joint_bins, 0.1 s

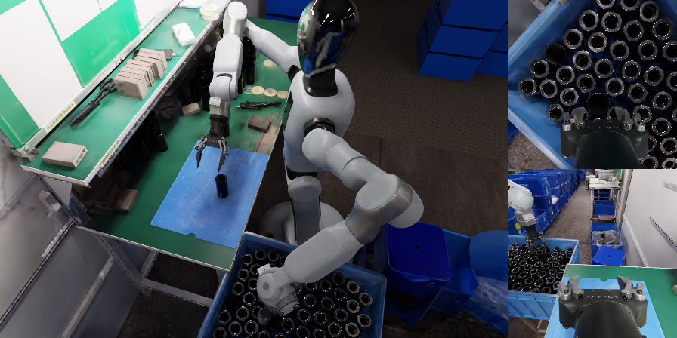R joints 48 60 -78 119 111 -21 9, 385 174 231, 24 79 -57, 96 -29 0, 75. L joints 38 31 43 -102 -25 3 50, 180 619 -14, 0 0 -100, -92 -38 0, 63. Camera 257 899 1093, -3 -64 -77, -100 5 0

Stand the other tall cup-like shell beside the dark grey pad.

128 128 128 128 128 128 128 190 129 125 130 129 129 129 125 159
